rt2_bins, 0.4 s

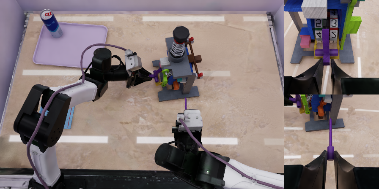R 208 -132 160, 94 -6 -34, -2 -99 13, 12. L 402 -10 93, 16 -97 -19, -99 -17 0, 12. Camera 1 -10 907, 37 3 -93, 2 -100 -2

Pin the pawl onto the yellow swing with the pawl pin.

0 142 141 96 140 120 144 255 129 128 128 127 128 129 255
